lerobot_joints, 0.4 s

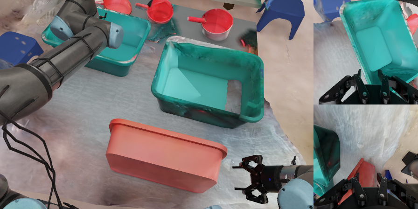R joints 39 -127 135 -80 -65 -165, 286 -276 196, 14 48 -87, -92 -26 -29, 63. L joints 83 -68 85 -120 -89 109, 702 368 213, 22 -1 -98, 88 -43 20, 60. Camera -6 1 956, 55 6 -84, 24 -97 9
{"right_j1.pos": 39.2, "right_j2.pos": -126.8, "right_j3.pos": 135.2, "right_j4.pos": -80.3, "right_j5.pos": -65.5, "right_j6.pos": -164.6, "right_grip.pos": 72, "left_j1.pos": 83.4, "left_j2.pos": -67.5, "left_j3.pos": 84.9, "left_j4.pos": -119.6, "left_j5.pos": -89.1, "left_j6.pos": 109.0, "left_grip.pos": 68}

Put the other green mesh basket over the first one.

{"right_j1.pos": 39.2, "right_j2.pos": -126.8, "right_j3.pos": 135.2, "right_j4.pos": -80.3, "right_j5.pos": -65.5, "right_j6.pos": -164.6, "right_grip.pos": 71, "left_j1.pos": 90.1, "left_j2.pos": -67.9, "left_j3.pos": 85.5, "left_j4.pos": -120.3, "left_j5.pos": -90.5, "left_j6.pos": 93.8, "left_grip.pos": 68}
